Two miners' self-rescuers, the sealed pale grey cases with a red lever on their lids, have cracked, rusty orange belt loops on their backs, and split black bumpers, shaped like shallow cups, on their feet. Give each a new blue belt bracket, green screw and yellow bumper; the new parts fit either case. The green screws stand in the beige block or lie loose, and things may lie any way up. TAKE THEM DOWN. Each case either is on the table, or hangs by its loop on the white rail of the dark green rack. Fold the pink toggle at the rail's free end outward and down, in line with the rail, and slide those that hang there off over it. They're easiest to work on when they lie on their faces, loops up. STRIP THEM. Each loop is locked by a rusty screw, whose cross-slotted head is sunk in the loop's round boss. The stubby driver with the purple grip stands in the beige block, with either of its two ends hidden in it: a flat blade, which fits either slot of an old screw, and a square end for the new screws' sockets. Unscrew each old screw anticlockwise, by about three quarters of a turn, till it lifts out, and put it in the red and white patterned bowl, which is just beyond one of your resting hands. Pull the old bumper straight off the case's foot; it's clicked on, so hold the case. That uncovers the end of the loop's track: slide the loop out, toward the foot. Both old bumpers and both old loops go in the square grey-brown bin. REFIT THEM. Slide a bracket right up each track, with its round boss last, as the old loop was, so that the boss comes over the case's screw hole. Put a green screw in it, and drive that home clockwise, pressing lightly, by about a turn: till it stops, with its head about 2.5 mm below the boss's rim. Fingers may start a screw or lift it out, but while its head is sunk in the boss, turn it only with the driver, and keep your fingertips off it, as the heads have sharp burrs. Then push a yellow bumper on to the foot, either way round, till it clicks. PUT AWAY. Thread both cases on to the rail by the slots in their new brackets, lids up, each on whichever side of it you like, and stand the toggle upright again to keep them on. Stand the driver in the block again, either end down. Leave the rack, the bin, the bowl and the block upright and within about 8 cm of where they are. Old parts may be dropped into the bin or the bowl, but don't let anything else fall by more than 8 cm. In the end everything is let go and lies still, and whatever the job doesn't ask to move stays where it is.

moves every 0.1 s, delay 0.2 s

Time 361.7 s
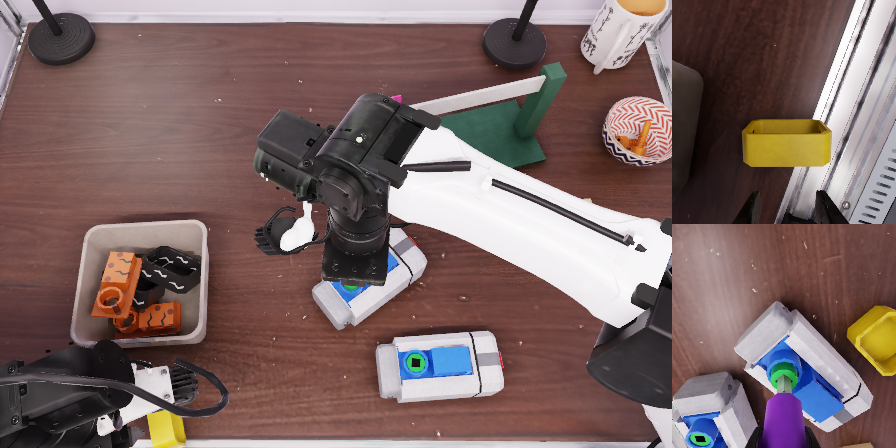C565 R504647305500600500514500599022 L443656263526596508532499405032

R499505496500568498490
R499505497500572498490
R499505497500573498490
R499506498500573498490
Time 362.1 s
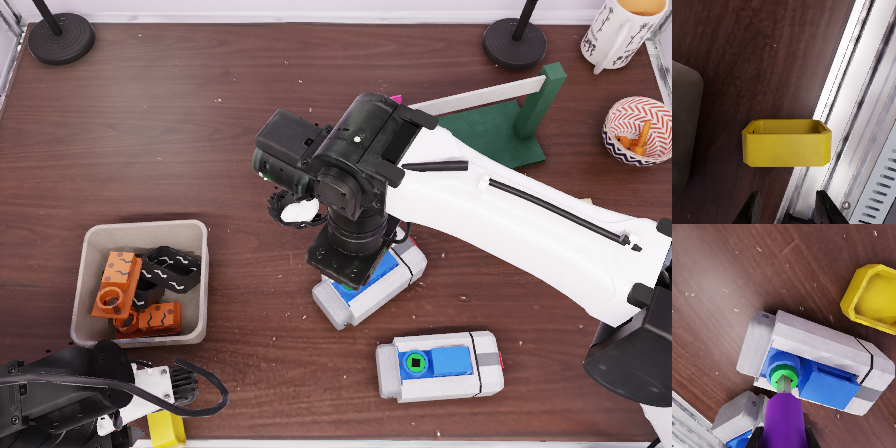C565 R503647306500600500565500576022 L443656263526596508532499405032

R499506498500573498490
R499505498500573498490
R499505498500573498490
R498505498500574498490
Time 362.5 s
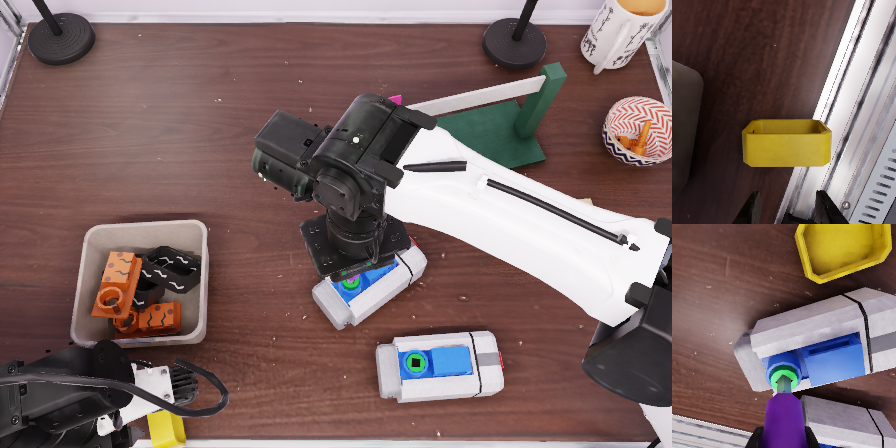C565 R503647306500600499598500520022 L443656263526596508532499405032

R499505498500574498490
R498505499501571498490
R498505499501569498490
R499505499501556498490
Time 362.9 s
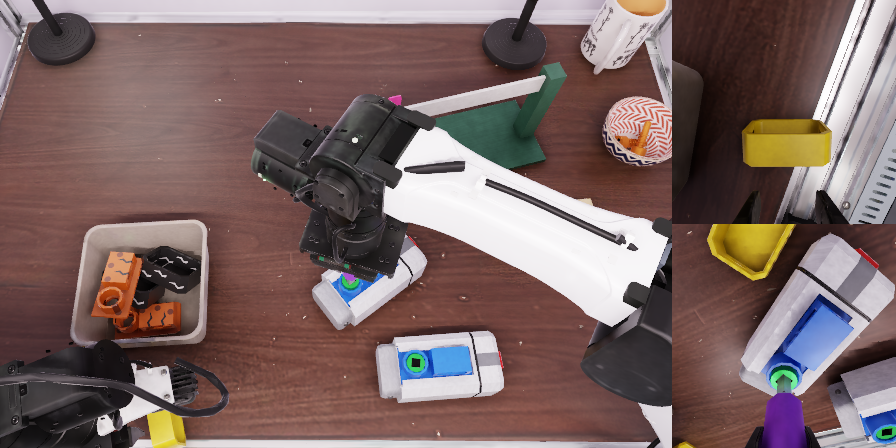C565 R503648306500600499590499455022 L443656263526596508532499405032

R499505499500544498490
R499504499500522498490
R499504499500504498490
R499501498501492499490
